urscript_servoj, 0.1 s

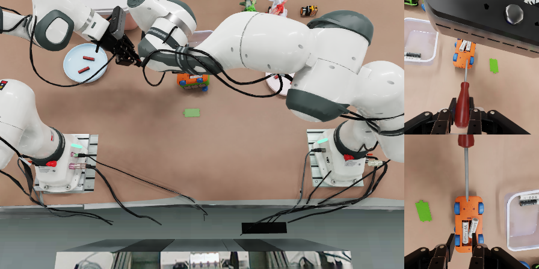R joints 95 41 -38 -86 16 105 -31, 281 47 148, 0 -26 -96, 100 -6 1, 30. L joints 78 44 -97 -160 15 156 47, 300 216 165, -16 -58 -80, -97 -4 23, 23. Camera -242 -14 1030, 28 0 -96, -2 -100 -1
servoj([1.6623, 0.7087, -0.6553, -1.4985, 0.2846, 1.8399, -0.5460]) # right
rq_move(170) # right
servoj([1.3568, 0.7605, -1.6979, -2.7923, 0.2677, 2.7305, 0.8283]) # left
rq_move(188) # left

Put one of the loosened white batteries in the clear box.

servoj([1.6403, 0.7230, -0.6410, -1.4834, 0.2643, 1.8136, -0.5463]) # right
rq_move(169) # right
servoj([1.3536, 0.7532, -1.6971, -2.7906, 0.2683, 2.7279, 0.8266]) # left
rq_move(254) # left
